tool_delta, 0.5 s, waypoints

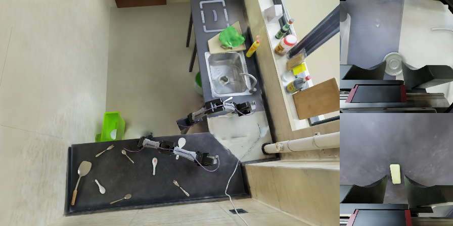R 263 1608 15, 38 92 -2, -1 -1 -100, 52. L 650 1584 438, 71 69 15, 20 0 -98, 49. Camera 1632, 0 97 26, 100 0 0

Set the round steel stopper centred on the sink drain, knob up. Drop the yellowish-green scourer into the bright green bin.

R500500504499500501499 L488501501499498502495
